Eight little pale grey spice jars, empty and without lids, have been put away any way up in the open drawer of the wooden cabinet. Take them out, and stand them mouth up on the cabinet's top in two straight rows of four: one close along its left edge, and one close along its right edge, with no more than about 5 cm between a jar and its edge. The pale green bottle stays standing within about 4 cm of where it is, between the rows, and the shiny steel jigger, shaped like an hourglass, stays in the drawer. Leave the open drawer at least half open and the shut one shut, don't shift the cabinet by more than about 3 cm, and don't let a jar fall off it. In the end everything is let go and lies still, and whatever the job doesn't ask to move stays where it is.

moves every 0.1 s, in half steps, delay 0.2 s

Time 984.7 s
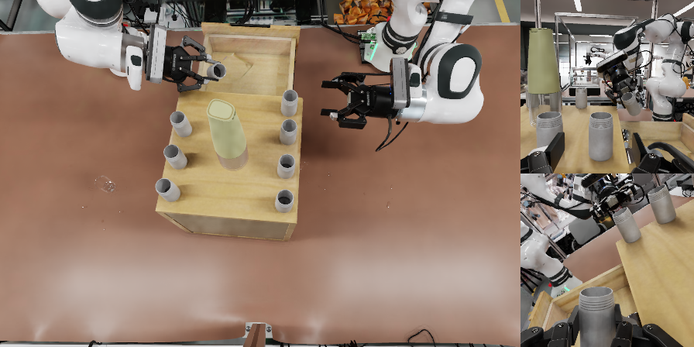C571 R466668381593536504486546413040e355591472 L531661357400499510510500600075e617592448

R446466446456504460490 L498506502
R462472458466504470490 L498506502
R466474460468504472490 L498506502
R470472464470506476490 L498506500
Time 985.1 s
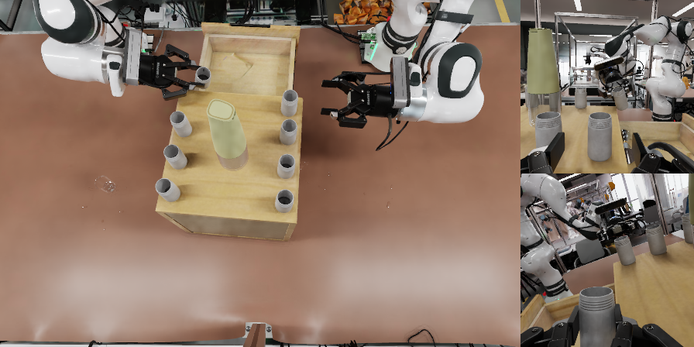C571 R458665375598520499493530405040e353591470 L531661357400499510510500600075e617592449

R472470464470506476490 L498506500
R472470466472508478490 L498504500
R474472470474508480490 L498504500
R476474472478508482490 L498504500
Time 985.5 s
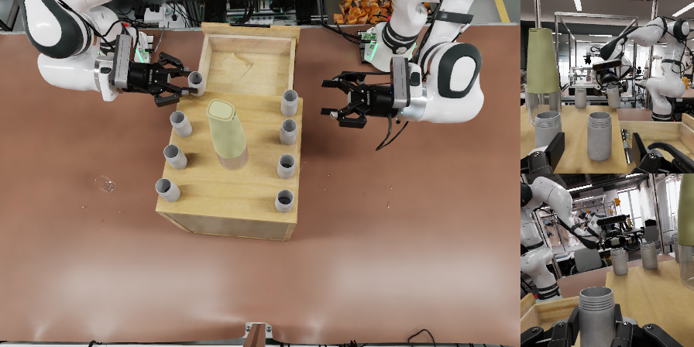C571 R455665371599513497495519402040e354591467 L531662357400499510510499600075e617592449

R480474478482508484490 L498504500
R480474478482508484490 L498504500
R480472478480508484490 L498504500
R482474482482506484490 L498504500
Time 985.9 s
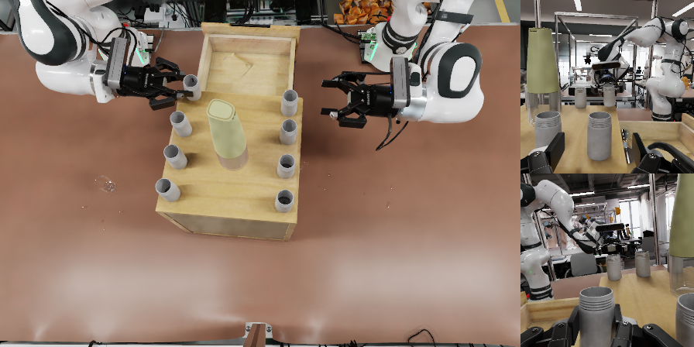C571 R452664368600508495494510401040e354591465 L531662357400499510510499600075e617592449

R482474484484506484490 L498504500
R484474484486506486490
R486474486490508486490
R488474488492508488490
